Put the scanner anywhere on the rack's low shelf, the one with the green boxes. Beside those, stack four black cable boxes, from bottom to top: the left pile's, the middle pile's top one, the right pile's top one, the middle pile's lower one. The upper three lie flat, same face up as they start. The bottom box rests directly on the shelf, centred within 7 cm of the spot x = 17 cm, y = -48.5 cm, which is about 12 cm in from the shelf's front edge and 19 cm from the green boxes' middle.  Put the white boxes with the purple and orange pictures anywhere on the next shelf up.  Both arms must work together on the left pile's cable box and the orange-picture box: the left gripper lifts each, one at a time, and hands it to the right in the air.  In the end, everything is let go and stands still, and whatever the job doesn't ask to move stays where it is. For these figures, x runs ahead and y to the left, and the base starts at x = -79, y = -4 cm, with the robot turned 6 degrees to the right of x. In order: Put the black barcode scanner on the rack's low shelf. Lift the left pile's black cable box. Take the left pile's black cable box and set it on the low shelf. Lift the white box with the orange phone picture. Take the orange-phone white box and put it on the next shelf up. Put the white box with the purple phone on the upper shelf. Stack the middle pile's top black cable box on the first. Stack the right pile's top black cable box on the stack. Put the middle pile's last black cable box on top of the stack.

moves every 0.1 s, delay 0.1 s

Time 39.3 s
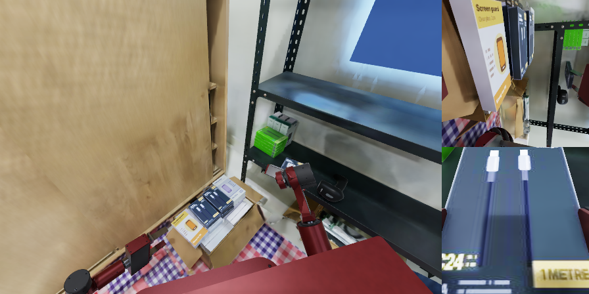C540 R577664392543565563583499444083e578657288 L436702337566525571522404514092e401663212 E486540

R531510538501503500490 L508522512503499491500
R528511536501502500490 L509522511503499492500
R517514522 L506515510503499494500
R507516508 L504510508502499496500
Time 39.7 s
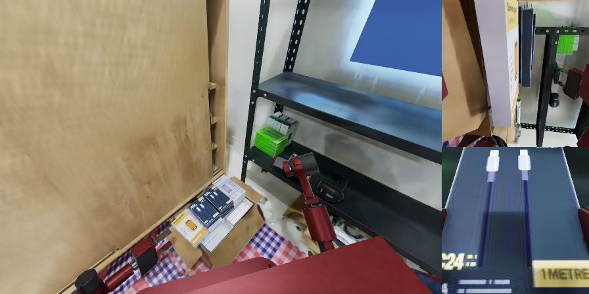C540 R590668407546564562581500441083e584655296 L438713341567515573511401510092e402662221 E486540

R501511501 L502504504
R500504500
hold
hold
